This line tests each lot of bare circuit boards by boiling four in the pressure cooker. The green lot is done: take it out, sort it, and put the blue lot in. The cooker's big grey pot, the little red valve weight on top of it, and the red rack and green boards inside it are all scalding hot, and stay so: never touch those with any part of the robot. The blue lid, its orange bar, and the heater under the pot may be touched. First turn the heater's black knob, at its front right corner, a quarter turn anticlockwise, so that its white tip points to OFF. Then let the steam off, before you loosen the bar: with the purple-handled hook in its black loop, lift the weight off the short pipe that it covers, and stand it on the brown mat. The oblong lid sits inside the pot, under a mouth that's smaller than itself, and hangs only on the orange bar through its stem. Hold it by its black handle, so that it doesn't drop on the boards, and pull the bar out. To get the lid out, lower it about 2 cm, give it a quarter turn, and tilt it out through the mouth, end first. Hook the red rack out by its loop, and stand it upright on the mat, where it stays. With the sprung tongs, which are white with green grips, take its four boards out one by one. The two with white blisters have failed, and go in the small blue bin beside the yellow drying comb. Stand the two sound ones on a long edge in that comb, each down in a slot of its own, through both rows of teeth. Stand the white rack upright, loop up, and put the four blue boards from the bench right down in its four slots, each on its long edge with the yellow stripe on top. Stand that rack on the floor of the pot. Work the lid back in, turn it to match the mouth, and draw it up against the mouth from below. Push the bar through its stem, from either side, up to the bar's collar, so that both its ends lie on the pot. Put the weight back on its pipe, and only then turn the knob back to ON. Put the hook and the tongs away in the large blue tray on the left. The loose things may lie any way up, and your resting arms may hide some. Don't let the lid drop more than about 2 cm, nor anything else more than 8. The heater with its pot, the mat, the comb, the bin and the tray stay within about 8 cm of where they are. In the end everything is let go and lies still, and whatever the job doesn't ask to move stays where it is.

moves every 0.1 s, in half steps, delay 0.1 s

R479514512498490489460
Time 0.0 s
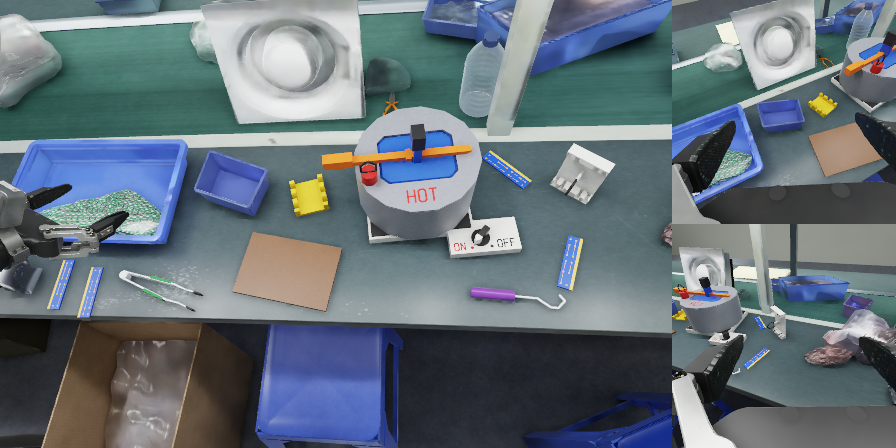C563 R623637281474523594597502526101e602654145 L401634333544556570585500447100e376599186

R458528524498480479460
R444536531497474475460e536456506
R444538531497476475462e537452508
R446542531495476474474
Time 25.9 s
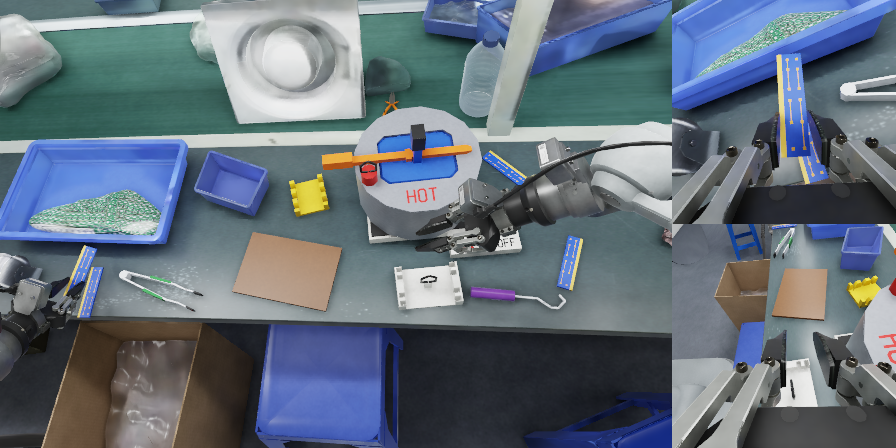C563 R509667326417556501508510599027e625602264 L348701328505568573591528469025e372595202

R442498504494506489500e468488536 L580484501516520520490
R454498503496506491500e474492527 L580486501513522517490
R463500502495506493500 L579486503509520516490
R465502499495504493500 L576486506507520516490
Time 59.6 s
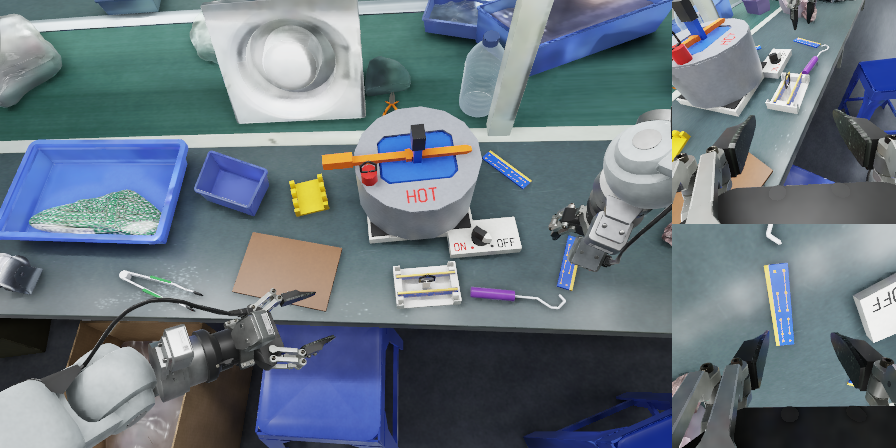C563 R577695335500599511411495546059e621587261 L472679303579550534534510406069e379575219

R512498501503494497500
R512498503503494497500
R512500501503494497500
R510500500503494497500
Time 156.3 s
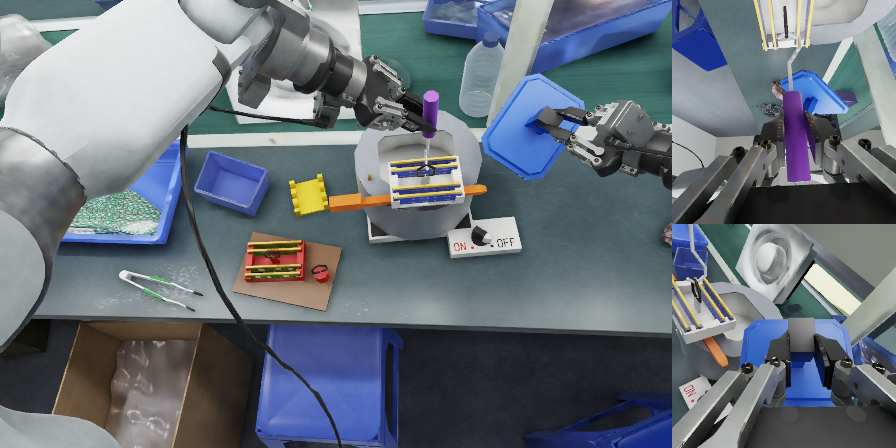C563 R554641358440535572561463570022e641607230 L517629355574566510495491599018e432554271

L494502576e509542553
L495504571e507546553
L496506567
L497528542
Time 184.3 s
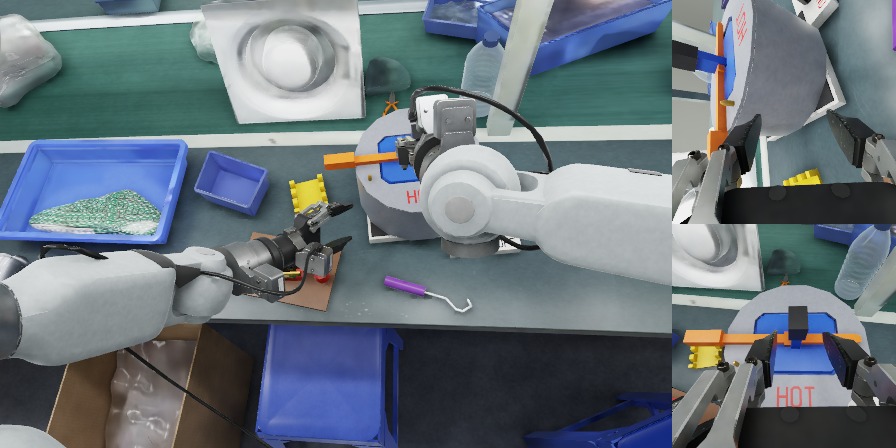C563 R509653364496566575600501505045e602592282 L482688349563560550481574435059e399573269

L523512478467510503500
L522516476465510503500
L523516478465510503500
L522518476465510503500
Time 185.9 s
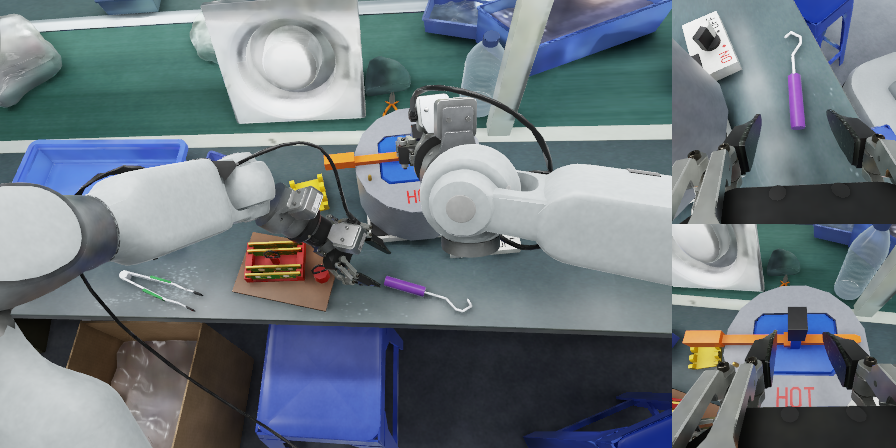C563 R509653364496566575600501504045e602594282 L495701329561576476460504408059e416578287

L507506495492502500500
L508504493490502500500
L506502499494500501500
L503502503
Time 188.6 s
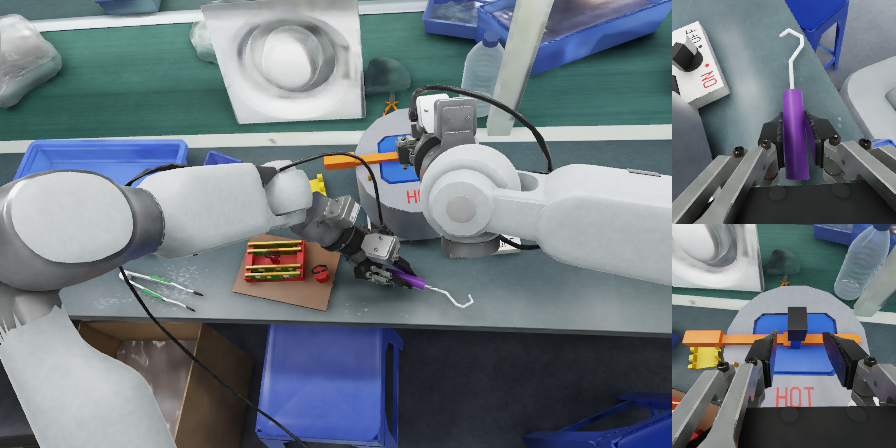C563 R509653364496566575600501504045e602594282 L508704326560576474456504410018e424580291

L504444511533516499490
L501448513533516499490
L501450513535518499490
L501450513535518499490
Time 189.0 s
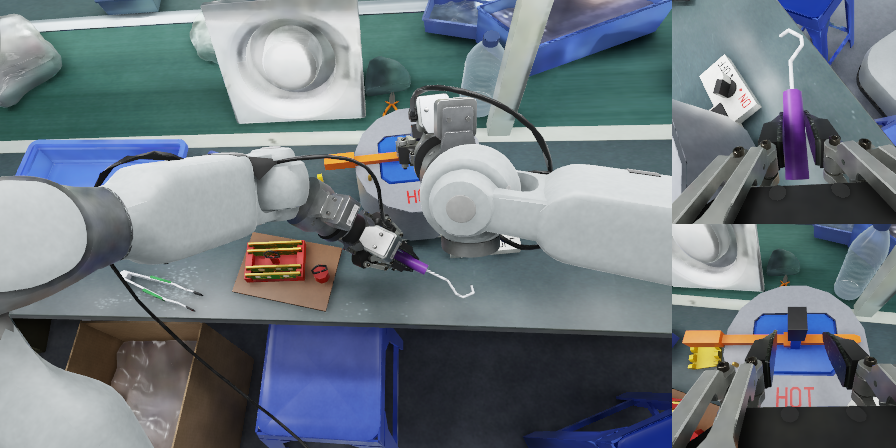C563 R509653364496566575600501504045e602594282 L508694329558580485447523418018e422570284

L501450513533516499490e473476462
L499452512533516499490e467482462
L503450513533518497490
L504452511533518497490
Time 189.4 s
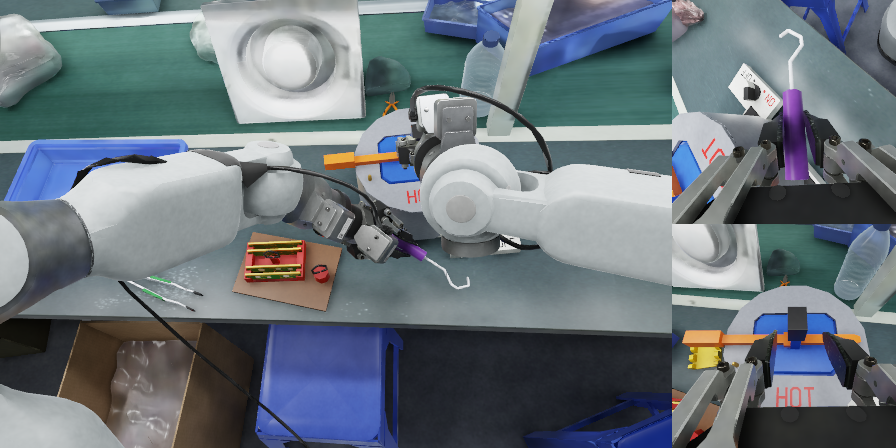C563 R509653364496566575600501504045e602594282 L508683333557582499436543436018e418564276

L501454513533516497490
L498456510533516499490
L496458511533518499490
L496458511533518497490e460502469
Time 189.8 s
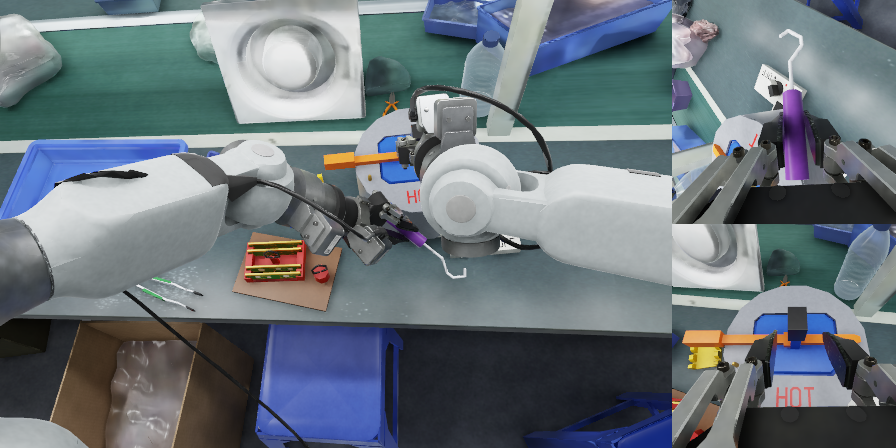C563 R509653364496566575600501504045e602594282 L508674337558580512430557458018e413561269

L494462511533516497490e457508470
L496462511533518499490
L492464509533520501490
L488466510531520500490
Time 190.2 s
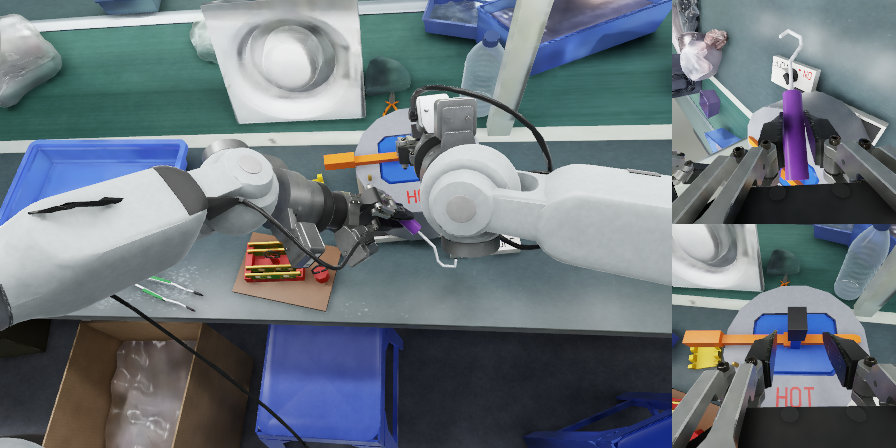C563 R509653364496566575600501504045e602594282 L506666340561576523426565483018e406562264

L480474508529522500490
L476480509528522502490
L469486510528524504490
L468488507526526503490
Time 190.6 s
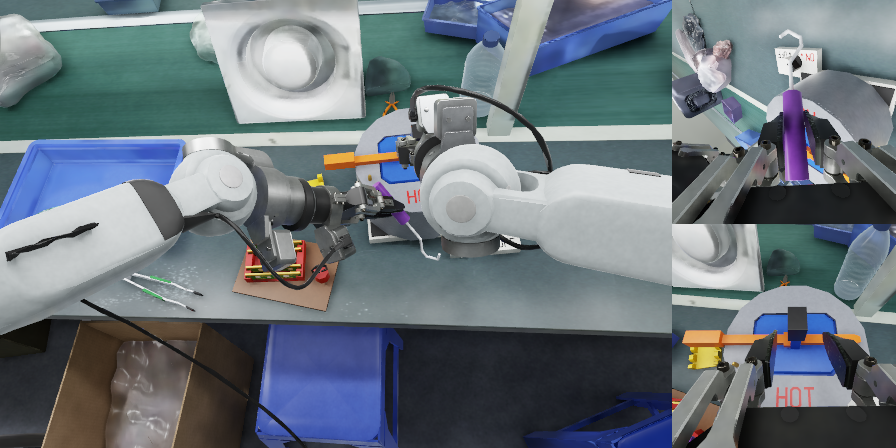C563 R509653364496566575600501504045e602594282 L503661341564571529424564510018e399565259

L459492510523524505490
L457496511523524505490
L455498511525526507490
L453502508523526507490e484512488
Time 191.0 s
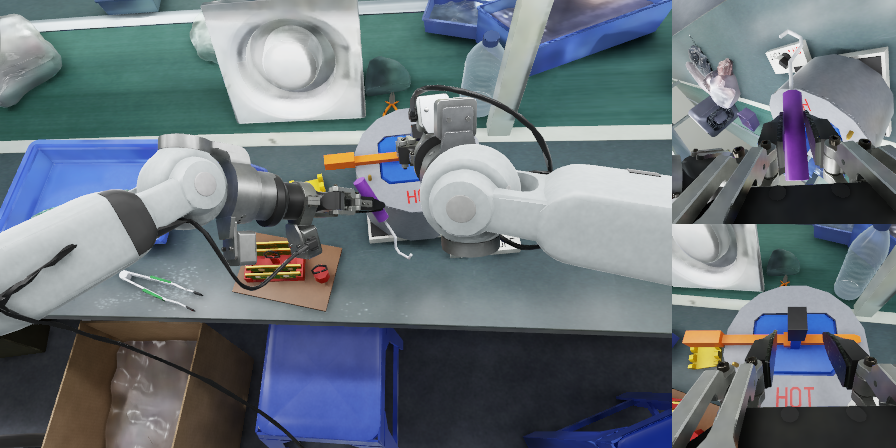C563 R509653364496566575600501504045e602594282 L495659342566569529426556537018e392570256

L453502508523526507490e492504490
L449506510523526509490
L449504510523526507490
L449506510523526507490
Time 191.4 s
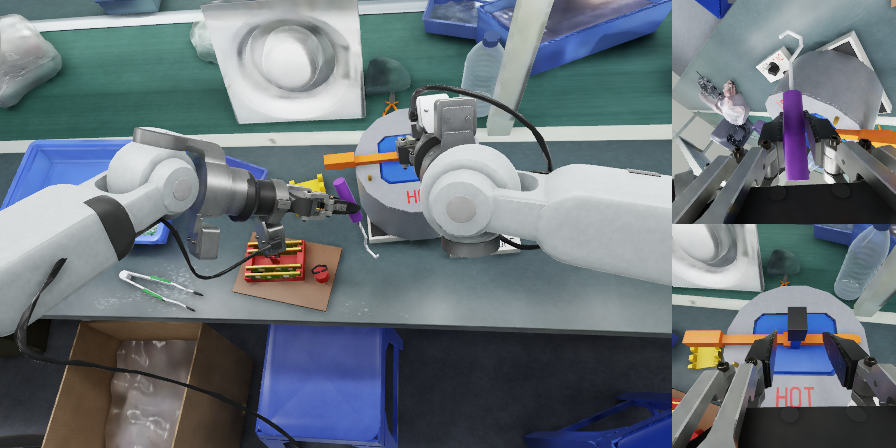C563 R509653364496566575600501504045e602594282 L486660342568569527433543561018e389573254

L449508510523524507490e501496494
L447508509523526507490e505490497
L441512508523526509490
L443510510523524509490
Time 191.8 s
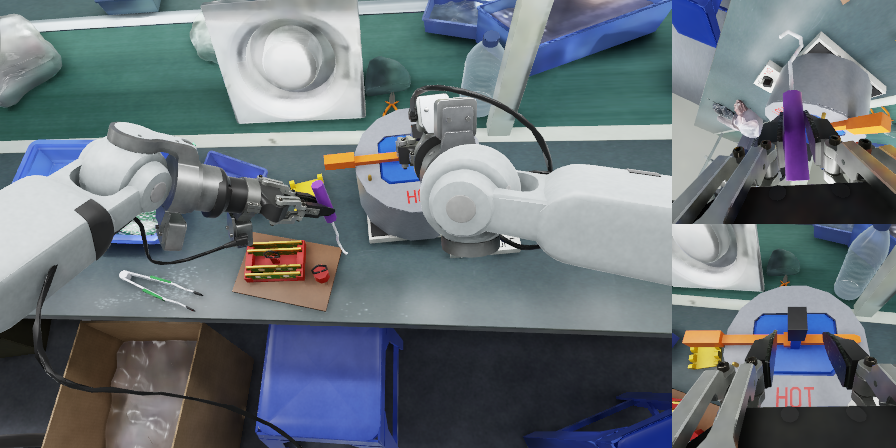C563 R509653364496566575600501504045e602594282 L476662342569568524446527579018e387574253

L466508505513514505490
L472506504512512503490
L469508502513518505490
L464510505513516505490
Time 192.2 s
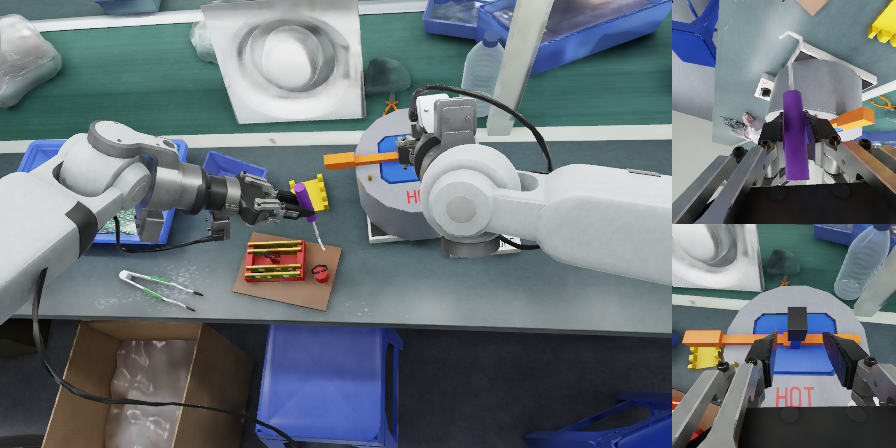C563 R509653364496566575600501504045e602594282 L470663343570568524455516588018e386576252

L478514506508508502490
L491518502e505498507
L496520499e507496508
L496518499502500502490
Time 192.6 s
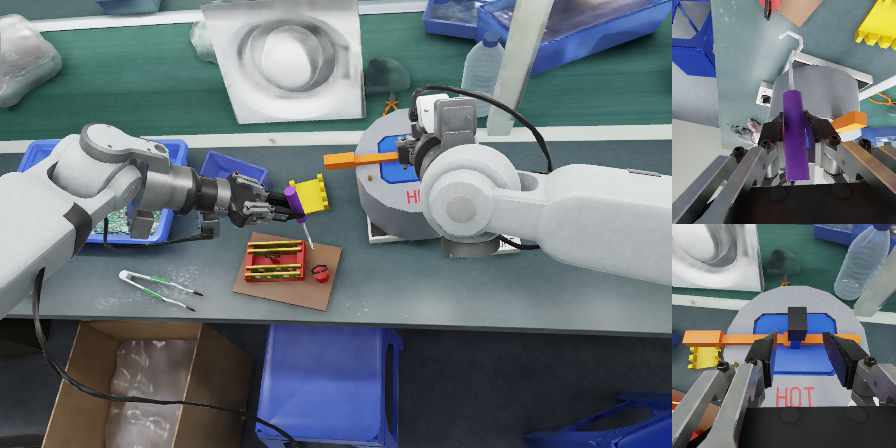C563 R509653364496566575600501504045e602594282 L466666343570568523461510592018e386577253

L496518499
L498516498
L498516500500502500490
L498510500
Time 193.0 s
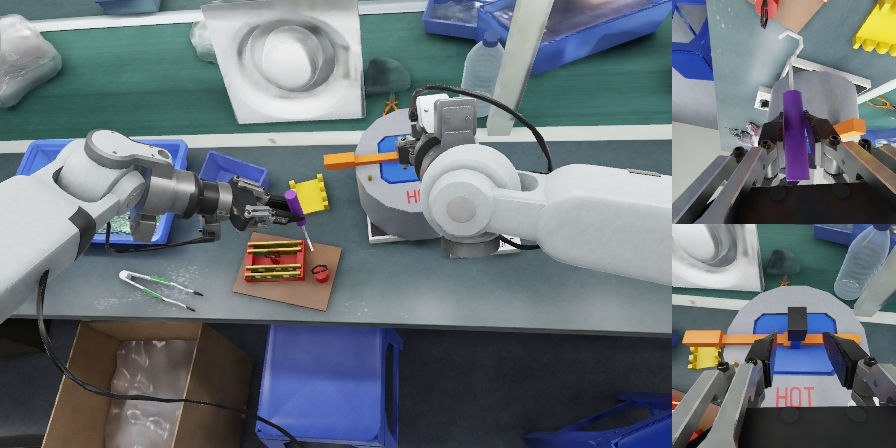C563 R509653364496566575600501504045e602594282 L465669343570568523461509592018e386577254

hold
hold
hold
L506510491500508498490
L514520484498516498490
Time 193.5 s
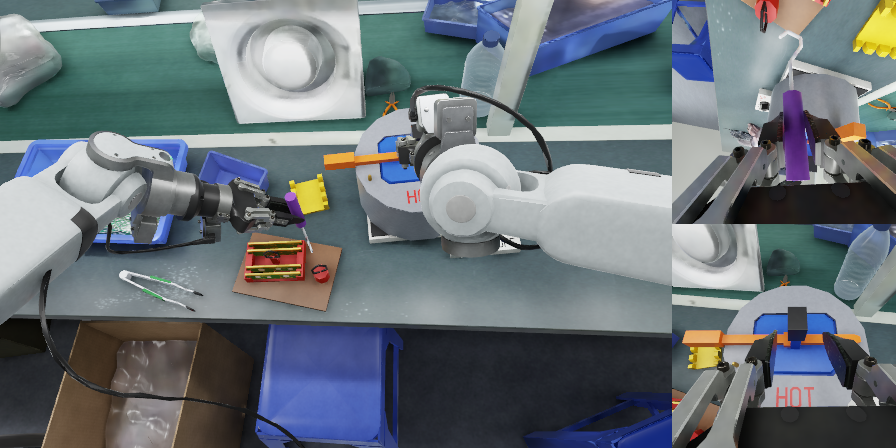C563 R509653364496566575600501504045e602594282 L465670343570568523462509592018e386577255

L509530488496510499490
L503532497
L503522486
L507510475
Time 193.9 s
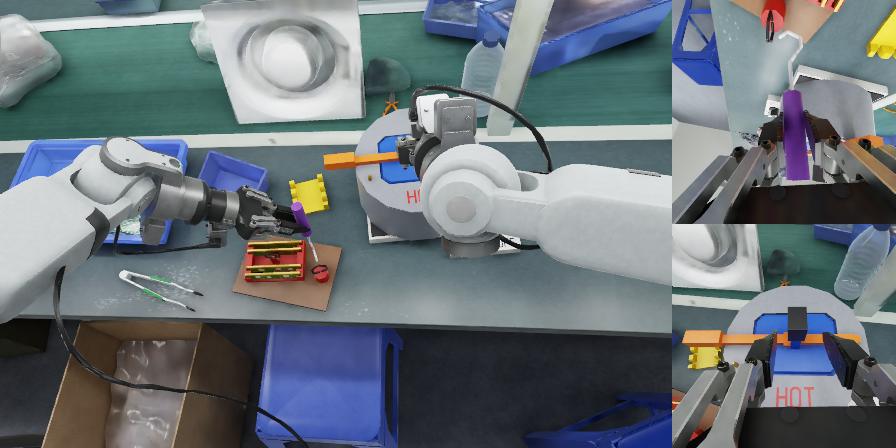C563 R509653364496566575600501504045e602594282 L467675341572568517468510594018e387579258

L508500471
L508498473
L503490484e504486489
L501484494e508484493
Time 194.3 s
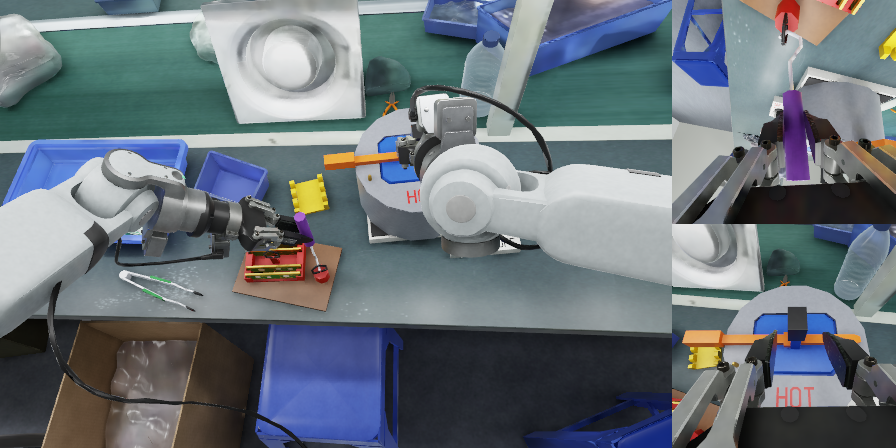C563 R509653364496566575600501504045e602594282 L468675336572568517468510594018e385578255

L500480500
L500480498
L500466500
L500454500
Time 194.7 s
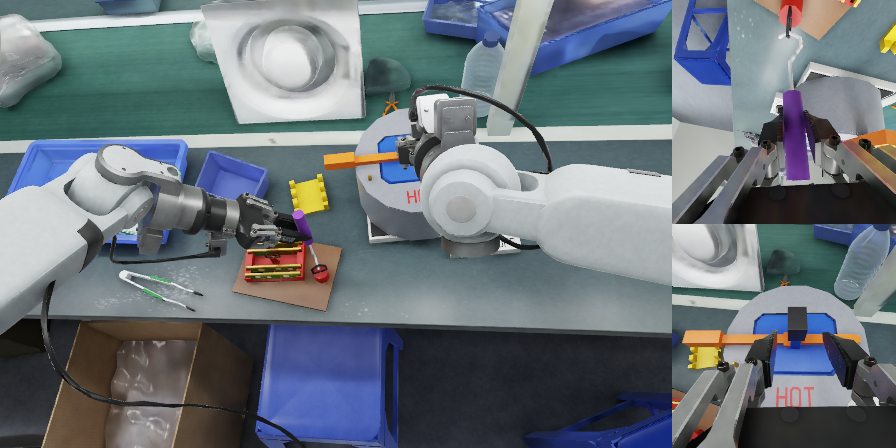C563 R509653364496566575600501504045e602594282 L468671336571568517468510594018e386576254

L502466500
L500486502
hold
hold
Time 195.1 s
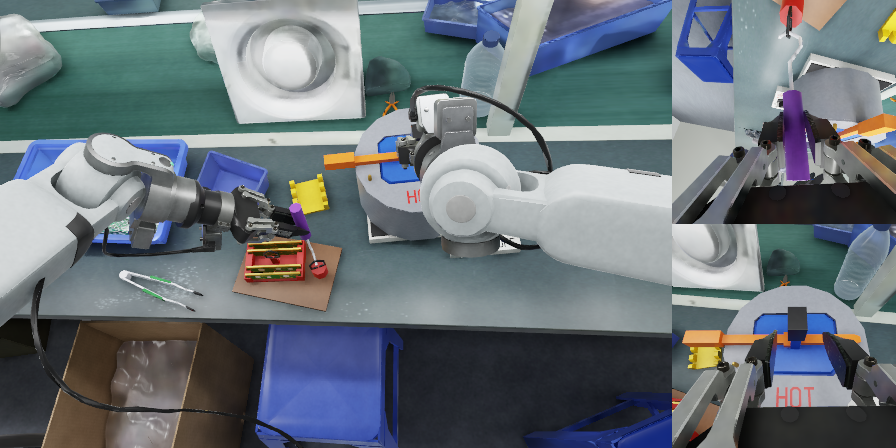C563 R509653364496566575600501504045e603594282 L468666336571568517468510594018e386574251

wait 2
R498494479500494508525 L502468500
R496486460498488518525 L502440500
R497486458498488518517 L501436504
R495486458499486516500 L499434504
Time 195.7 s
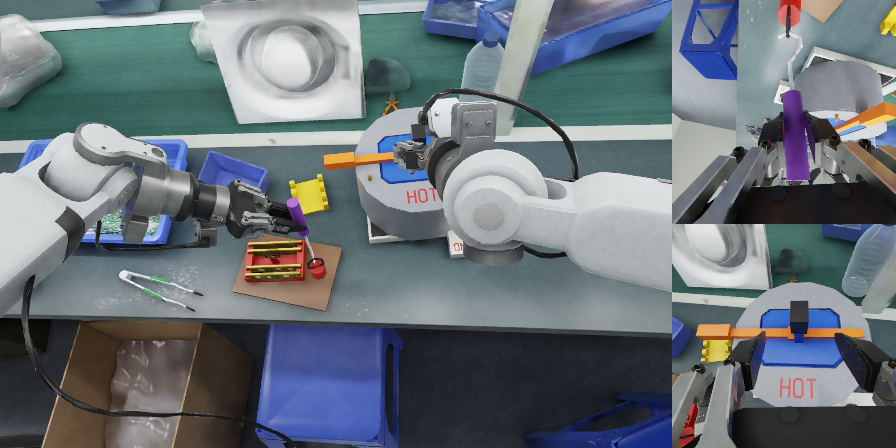C563 R510651360488566574599509509067e609596278 L468660335572568516468511594018e387572249

R492488451498484518500 L500428502e519466479
R495488458499488516500 L499434506e522466484
R495492464499490514500e536530473 L497438505
R495492468499490512500e534530475 L497434503
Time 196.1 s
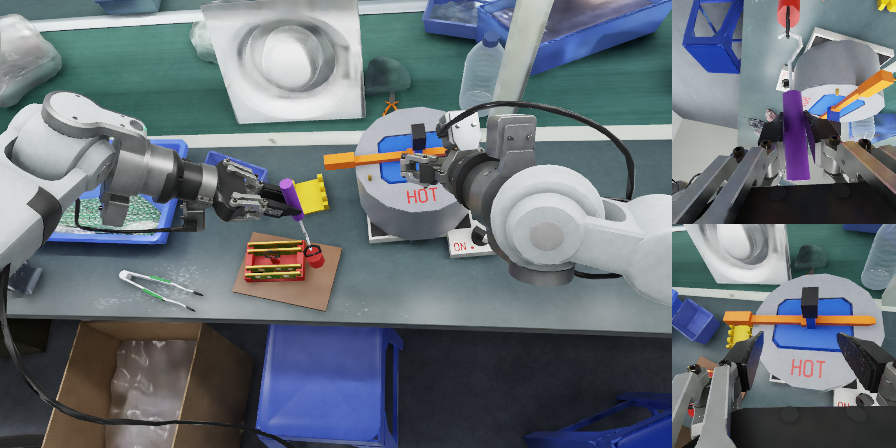C563 R510648353474564572596520517069e619599271 L468647335572568516468511594018e390567245

R495494474498492510500 L499436506
R493492474500492510500 L503440507
R496490472499492512500 L505440507
R498494473498492510500 L517456524506494501490e525472497
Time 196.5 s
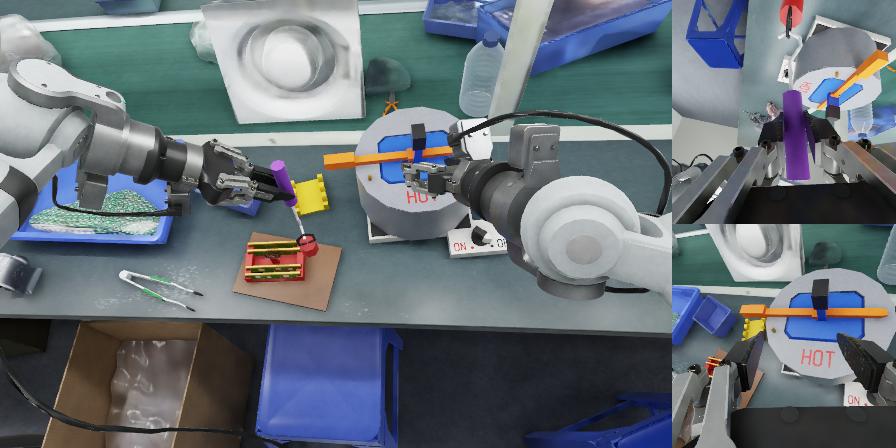C563 R510646348465562570593528522069e624603266 L468635335572568516468511594018e392563243

R497494477498494508500 L529476539509490504490e530474504
R496494479500494508500 L536496540507488506490
R496494481500494508500 L544500542507488504490
R497498483499496506500 L546502543507488504490
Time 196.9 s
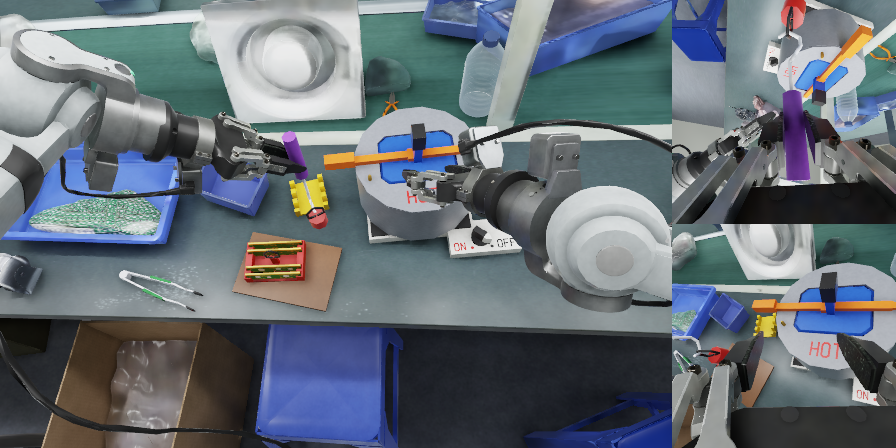C563 R510645344458560568590534526069e628606261 L474630343569568526460505592018e397559244

R497498487 L546502543507486504490
R496498489500496502500 L546502543507486504490
R496496489499496504500e508514493 L546502543505488503490e542478521
R498496489e508516491 L543502540505490503490e544478522
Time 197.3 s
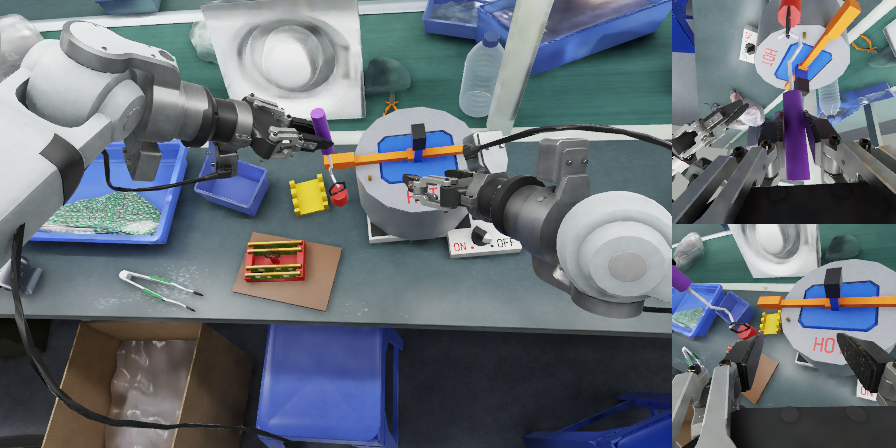C563 R510644341455559567589536527069e630607259 L483630353564568536451500587018e402556247

R496498489501496504500 L533502536507490504490
R496498491 L527500528505492503490
R499502494 L517500514
R497500495 L516500514502496502490
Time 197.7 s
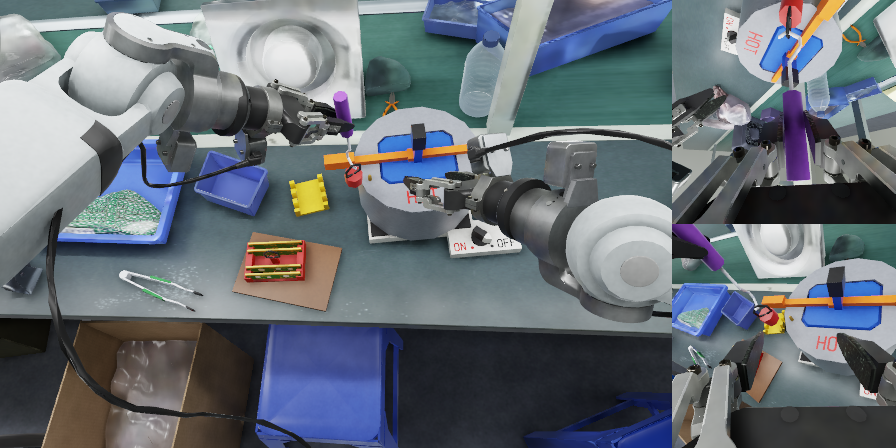C563 R510644340453558567588538529069e631609257 L489631359560568542446496584018e409553250

R497500497 L512498519504494501490
R497500497 L515500516
R497500497 L512502511502498500490
R497500497 L512500511
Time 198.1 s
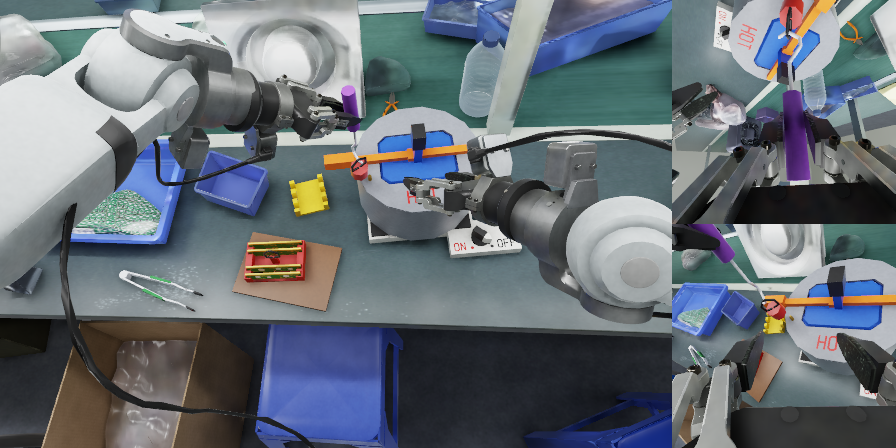C563 R510644340453558567588538529069e631609257 L491631362558568545443494582018e411552252

L510496510502498500490
L508498512502496500490
L508498512
L509500508502498502490
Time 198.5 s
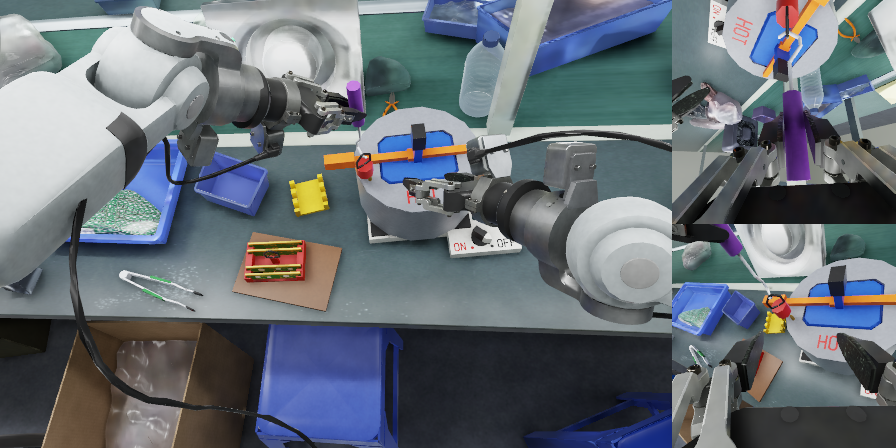C563 R510644340453558566588538529069e631609257 L493631363557567547442493581018e412551253

L505498507
L503498503
hold
hold
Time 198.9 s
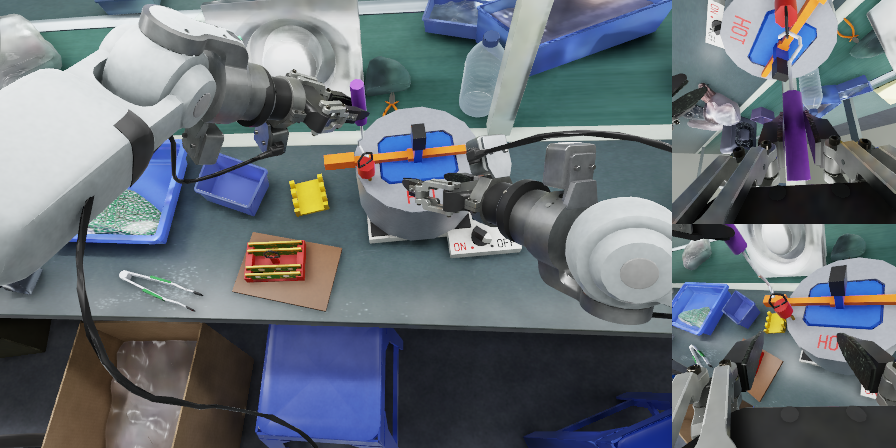C563 R510644340453558566588538529069e631609257 L494631364556568547441493581018e413551253

hold
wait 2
L507508504
L513516507
L509526504
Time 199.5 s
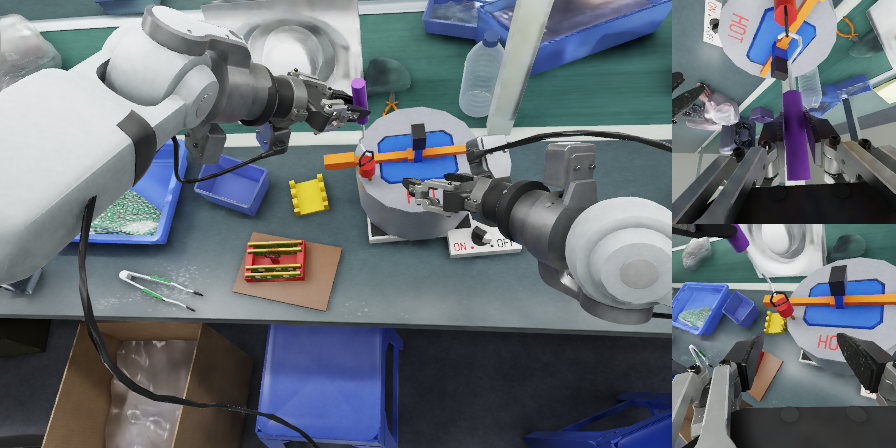C563 R510644340453558566588538529069e631609257 L494631365556567548441492580018e414551254

L502530500
L500528498
L498522498
L497520497
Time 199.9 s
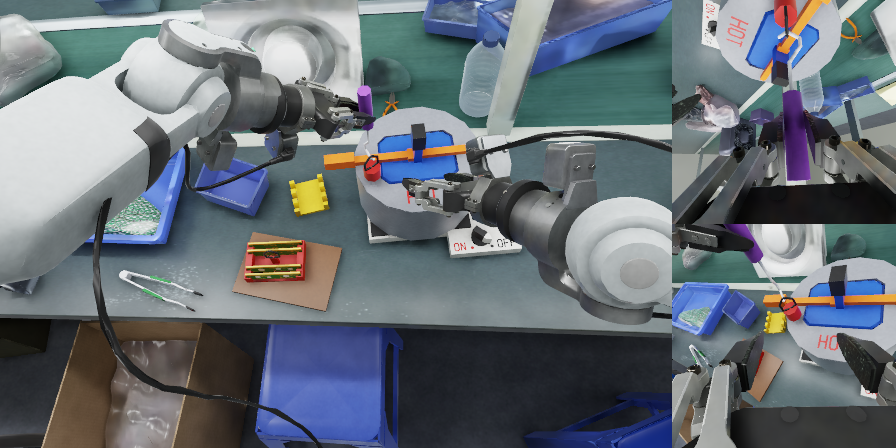C563 R510644340453558566588538529069e631609257 L496635365557567548441492581018e414552256

L496520499
L496526499
L496528499
L491524504
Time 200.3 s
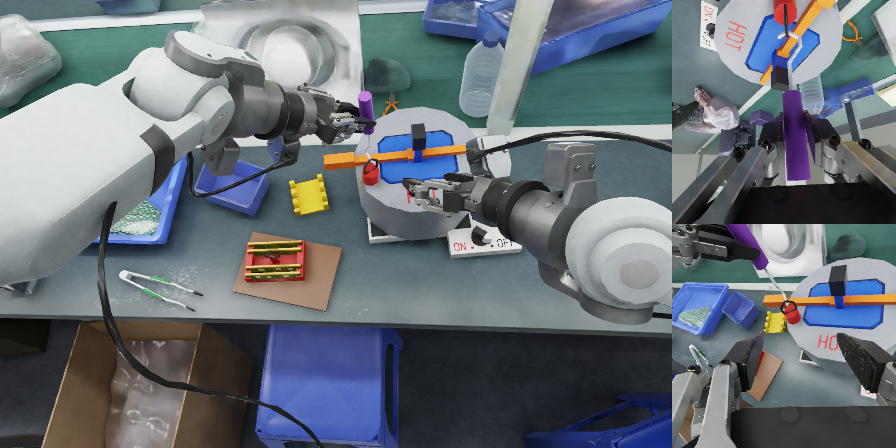C563 R510644340453558566588538529069e631609257 L496639366557567548441492580018e414553258

L485516511
L481508521
L480504526
L484486517
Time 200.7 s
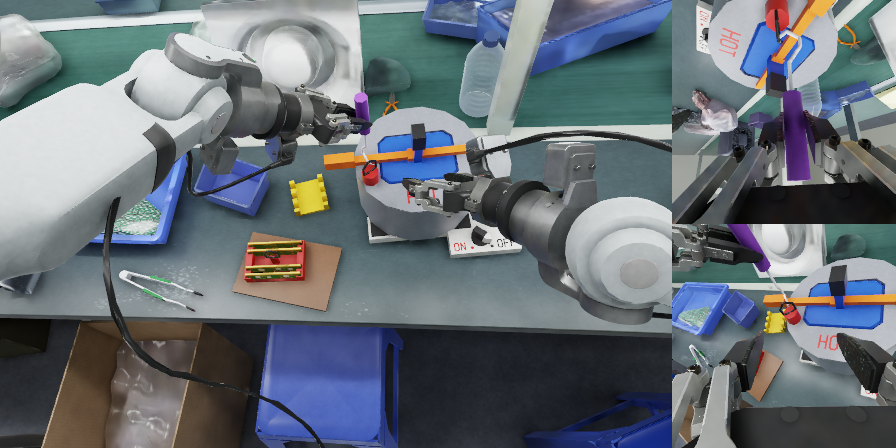C563 R510644340453558566588538529069e631609257 L494641367557567548441492581018e414554260

L490468508
L496448501e517480479
L498436502e520476476
L495460503
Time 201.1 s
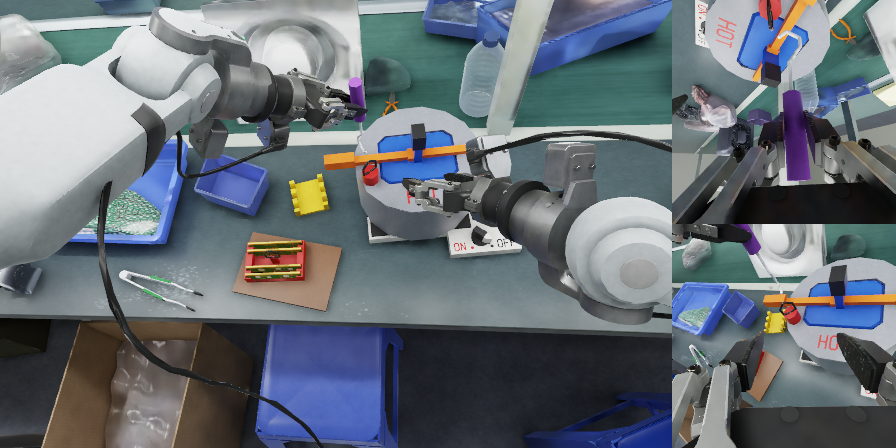C563 R510644340453558566588538529069e631609257 L493634369557567547441493581018e415553259

L495486503
L497504497
L497504497
L497504497
L497504497
L498504498
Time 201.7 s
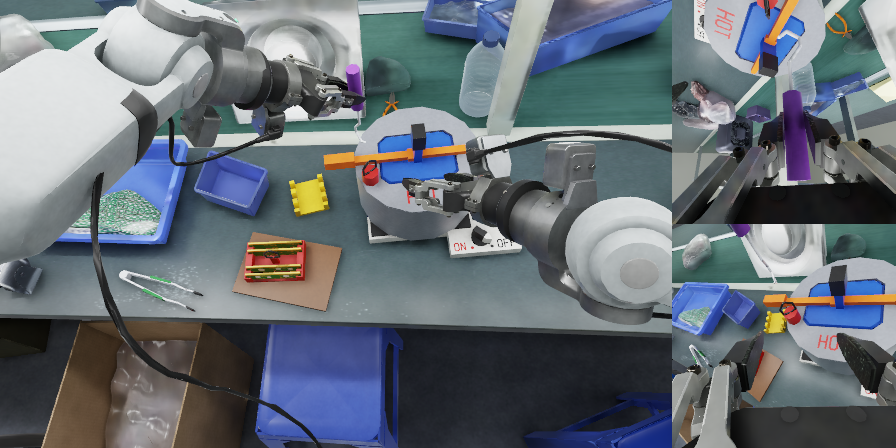C563 R510644340453558566588538529069e631609257 L492630370556567548441492580018e416551257

hold
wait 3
R506506499506488491465 L500500498494488489490
R510512500512478480465 L500500498486478481490
R520520504515478477474 L497502493482474478490
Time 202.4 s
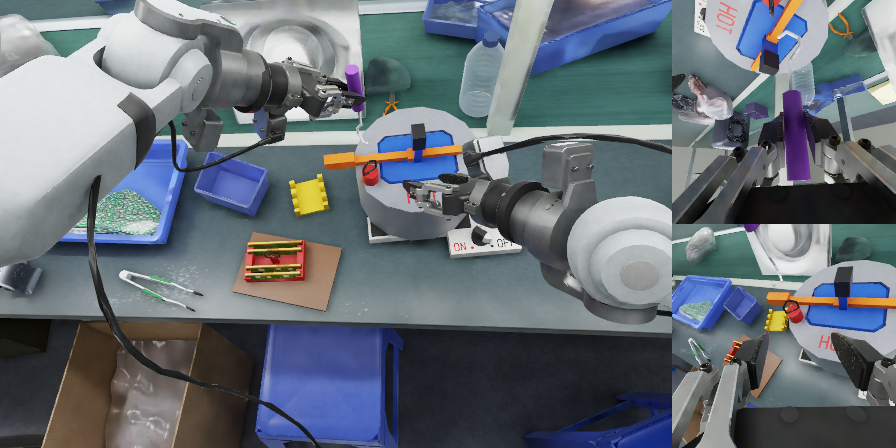C563 R509644339451558565587533537050e632609257 L492630370557566549436498577018e415552256

R518518504515476477492 L499500496484474478490
R518520504515476477500 L499502494484474478490
R519520506515476477500 L499502494482474478490
R520522504515476477500e504474482 L497502493483474476490
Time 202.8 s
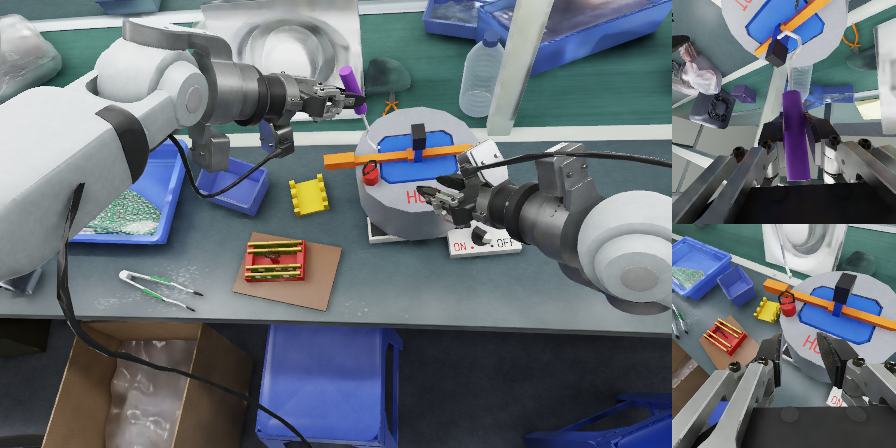C563 R512648338449558563582512556034e633609255 L492630370558563552424518563018e412553254

R522520505515478477500e502464482 L497500495482472478490
R523516505516478475500 L497502495482472478490e495496487
R522516505516476475500 L497500495484474478490
R519518506515476477500 L493506496484474478490
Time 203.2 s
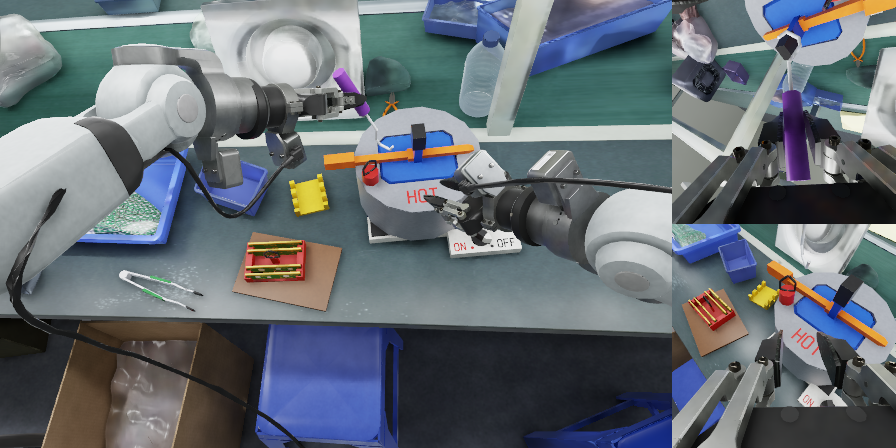C563 R514652338447560560570491571034e633605252 L491629369558560556418539543018e409553252

R519518506515476477500e497462487 L493504494484474478490
R520518504515476477500e493450486 L491506494482474478490
R521514507518478475500 L491504496482474478490
R519516506516478475500 L486506497482474478490
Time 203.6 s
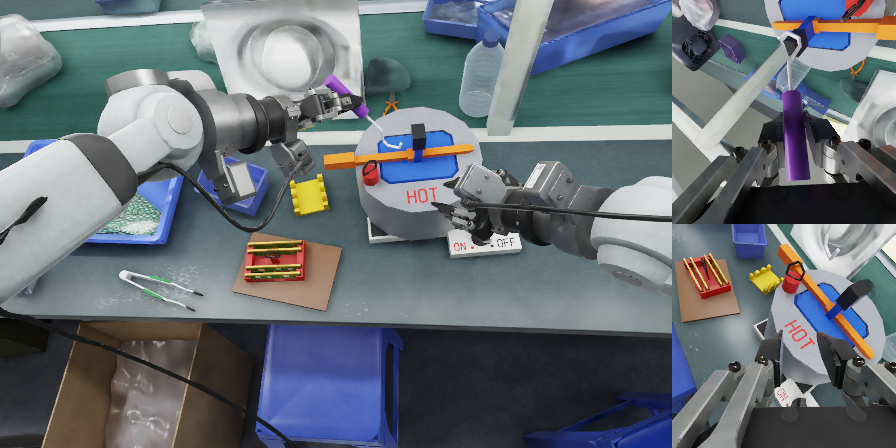C563 R517656338446562557553472580034e633600250 L489630369556557559420557521018e407553249

R516514503515476477500 L487506495484474478490
R517514506517476477500e488454491 L484506497484474478490
R517516506517476477500e486448491 L485506495482474478490
R522516505516476475500 L482506496482472478490
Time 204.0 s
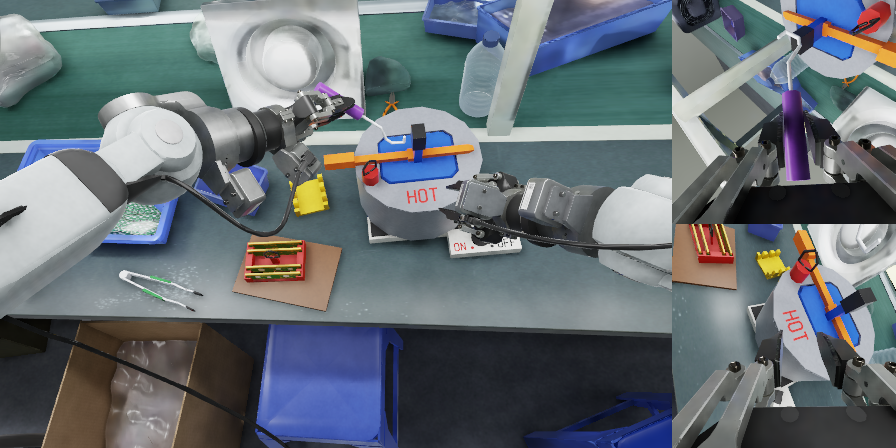C563 R519659337446564555534457584034e632595250 L486631369554556563427569502018e405554247

R520514504515476477500 L482508496482474478490
R517514506517476477500 L480510496482474478490
R515516505517476477500 L476510497484474478490
R516516503515474477500e488474499 L475510495484474478490
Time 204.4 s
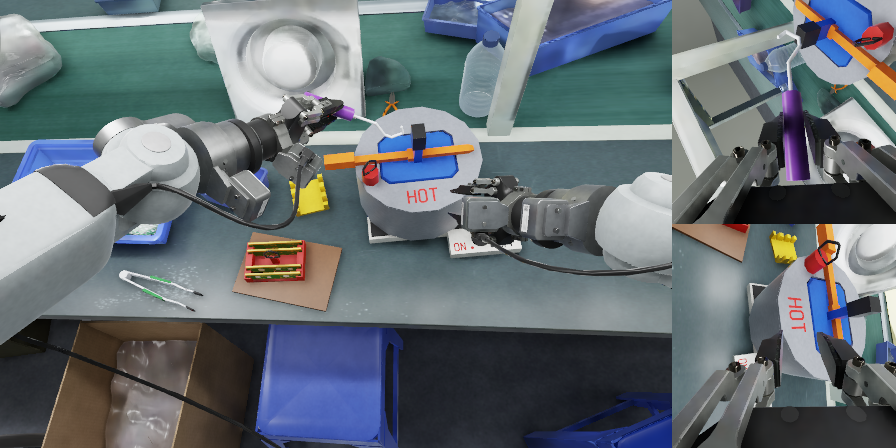C563 R523662338448567553509443581034e630590249 L482633369551555566442579479018e402555245

R516514503515474477500e488474499 L472512496482472478490
R519514506515474477500 L468514497482472478490
R518516504515474477500 L464516498484474478490
R517514506513474476500 L451520500486474479490
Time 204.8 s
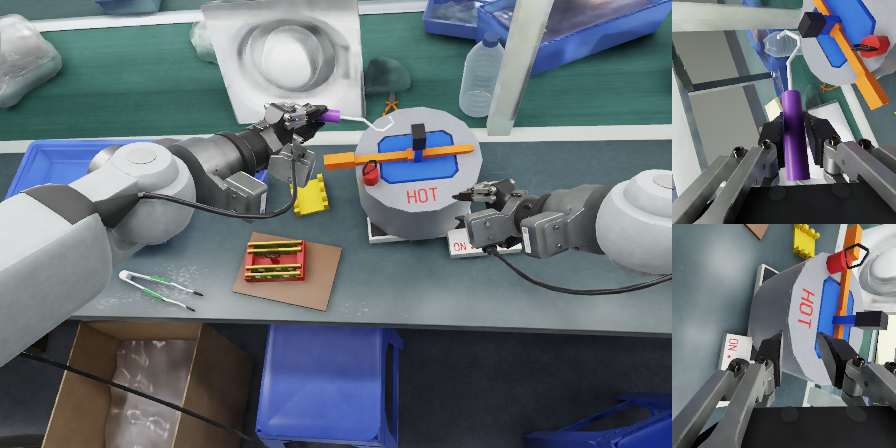C563 R526667338449570550480434572034e627585249 L475635368546555569464583457018e397558242

R516514503513472478500 L443522500486474479490
R517514506512472480500 L436526503488476481490
R520516504510472480500 L434526504489480483490
R517514506510470480500 L432526504491480486490
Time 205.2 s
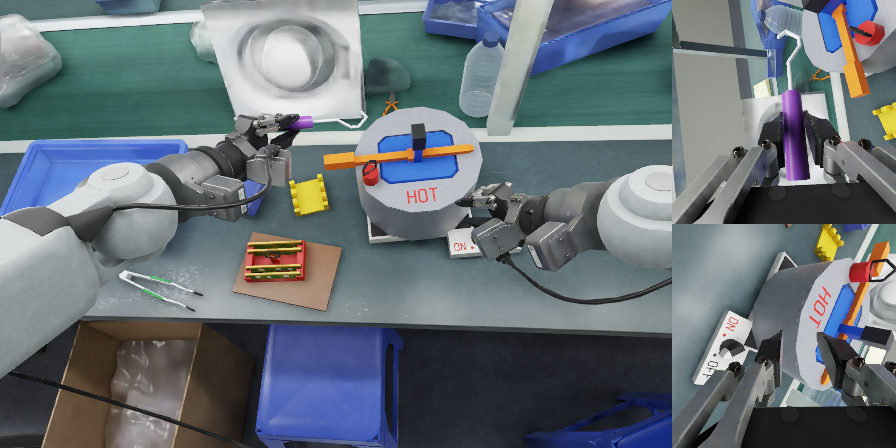C563 R529670338450573545455433559034e626583250 L463640368542556572485582445018e391562239

R517514506510470480500 L429524505493480486490e479518481
R519516506510470480500 L429524505493480486490
R517514506510470480500 L429526505491480486490
R517514506509470479500 L429524507491480486490
